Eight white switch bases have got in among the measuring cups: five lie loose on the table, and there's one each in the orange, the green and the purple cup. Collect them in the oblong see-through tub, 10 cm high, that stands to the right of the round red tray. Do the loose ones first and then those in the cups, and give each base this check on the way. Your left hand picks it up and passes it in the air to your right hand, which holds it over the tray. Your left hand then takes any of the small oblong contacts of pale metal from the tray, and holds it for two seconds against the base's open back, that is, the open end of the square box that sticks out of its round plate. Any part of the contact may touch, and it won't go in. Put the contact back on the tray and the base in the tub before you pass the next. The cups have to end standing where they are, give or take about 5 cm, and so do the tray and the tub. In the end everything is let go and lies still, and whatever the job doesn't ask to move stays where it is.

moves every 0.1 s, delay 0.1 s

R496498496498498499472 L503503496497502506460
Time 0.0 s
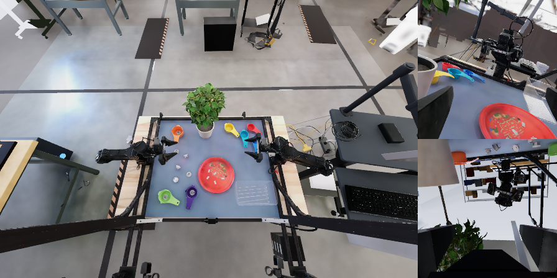C564 R556708335401501511489490401080 L451702329599496515513471405080

R493496492496496498472 L506506493494504512460
R491493489495495498483 L507507491492504516465
R490494489495496497500 L508509491492504516485
R490495489496496497500 L508509490492503516495
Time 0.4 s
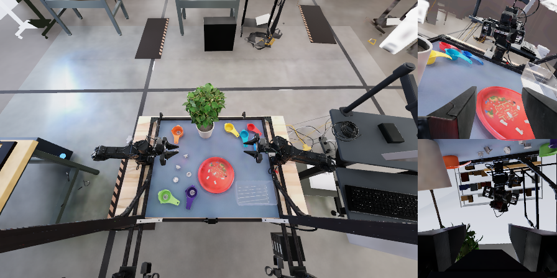C564 R552706331400505505494485401053 L453704326598517510515465407034

R490495490496496498500 L507509491492503516500
R490496490496496498500 L507509490493503516500
R489497490496496497500 L507510490493502516500
R489497490496496497500 L507510490494501515500
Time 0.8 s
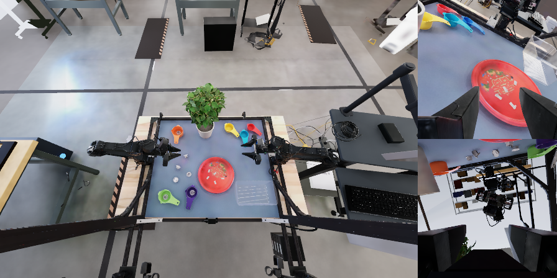C564 R548705327400509499499480402053 L456708322592539503520460410034

R489498490496497498500 L506510491494501515500
R492498492497498498500 L505508493496501512500
R492498492498498498500 L504507493496500512500
R491499491497497498500 L505509491495500513500
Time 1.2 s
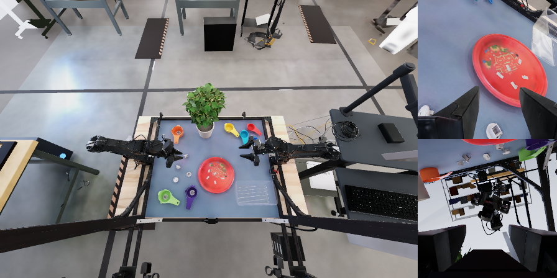C564 R545704323401513495502476403053 L458712319582557499527459413034

R492500490498497498500 L504507493496500511500
R492500492498498498500 L504508492496500511500
R490500490497497498500 L504510491496499513500
R491499492497498498500 L504508492497499511500
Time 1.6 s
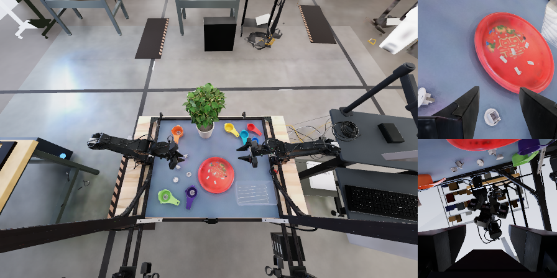C564 R541705320402516491504472404053 L460716315571570496536459416034

R492500491498498498500 L503509493497499511500
R491501490498498498500 L504510492497499513500
R490502489498497498500 L503512491497499514500
R490501489498497498500 L503511491498498513500
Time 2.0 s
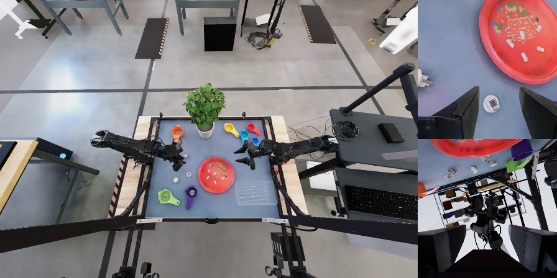C564 R538707316403520487507469405053 L461720312558581495544463418034

R491501488498497498500 L503511492498498513500
R491503488498498497500 L503511491498498513500
R491503489498498498500 L502512491498498513500
R492502489498498498500 L502512491499497513500
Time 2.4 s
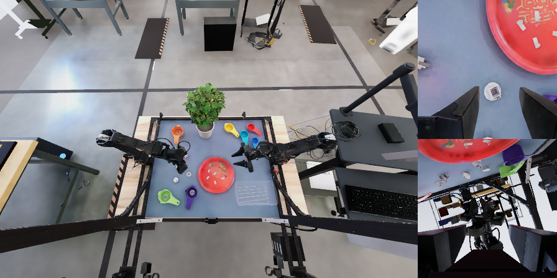C564 R534708311404523483508467406053 L462725309543590494552470420034

R492502488498498498500 L501512492499497513500
R492503488498498498500 L501512492499497512500
R492504488498498498500 L501512492500498512500
R493503490499498498500 L501510494500498510500
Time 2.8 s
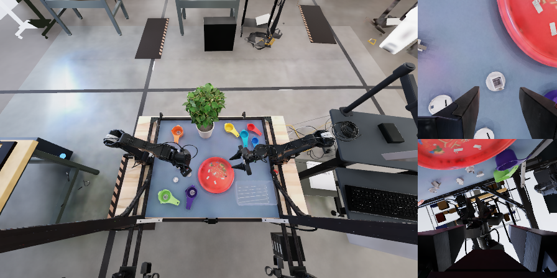C564 R531709306406526480510464407053 L463730306526596495560480423034

R493502490499498498500 L500509494500498509500
R493503489499498498500 L499511493500497510500
R493505488498498498500 L500511492500497511500
R495504490 L500509494501498509500
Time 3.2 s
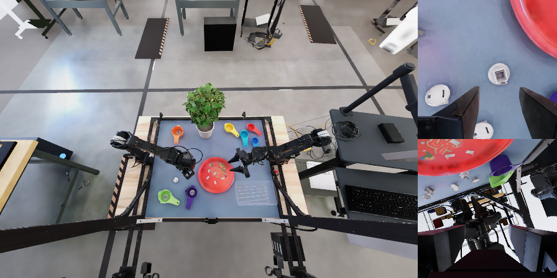C564 R529711302407528476512463408053 L463734303513599497565489425034

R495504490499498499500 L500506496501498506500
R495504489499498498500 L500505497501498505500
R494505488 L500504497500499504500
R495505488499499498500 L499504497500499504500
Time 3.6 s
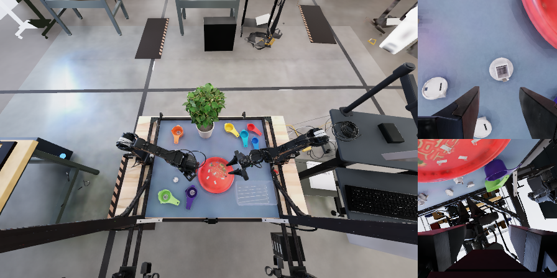C564 R527713298408530474513461409053 L462736302505600498567495426034

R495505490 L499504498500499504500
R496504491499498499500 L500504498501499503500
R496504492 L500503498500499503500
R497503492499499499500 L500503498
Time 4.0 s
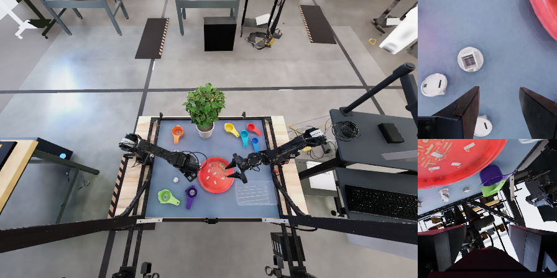C564 R525715294409531472514461409053 L462738301500600499568499427034

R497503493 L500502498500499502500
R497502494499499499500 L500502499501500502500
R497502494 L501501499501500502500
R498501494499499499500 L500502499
